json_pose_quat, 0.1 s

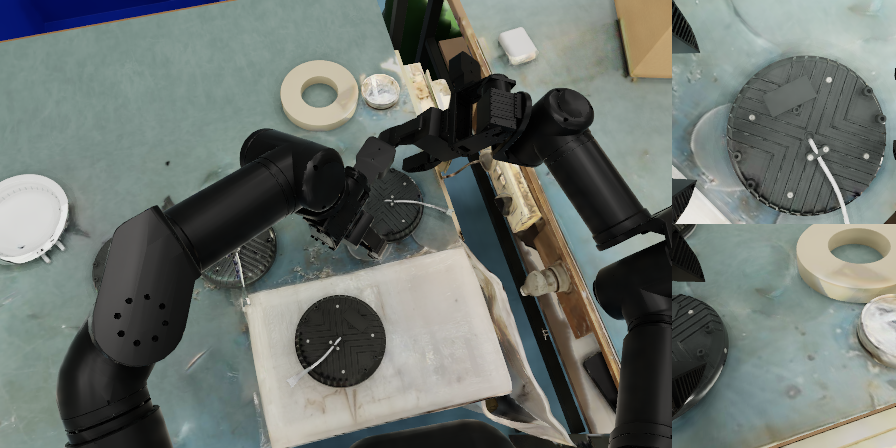R 577 -150 57, 21 55 -81, -29 -75 -59, 62. L 458 -40 24, 12 -11 -99, -71 -70 -1, 94. Camera 155 54 889, 36 -9 -93, -23 -97 0
{"right": {"position": [0.577, -0.150, 0.057], "rotation": [0.306, -0.934, 0.176, -0.057], "gripper": 0.062}, "left": {"position": [0.458, -0.040, 0.024], "rotation": [0.026, 0.919, -0.386, 0.075], "gripper": 0.094}}

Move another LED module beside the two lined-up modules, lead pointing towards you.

{"right": {"position": [0.578, -0.155, 0.056], "rotation": [0.307, -0.933, 0.178, -0.058], "gripper": 0.061}, "left": {"position": [0.455, -0.049, 0.024], "rotation": [0.030, 0.918, -0.387, 0.077]}}
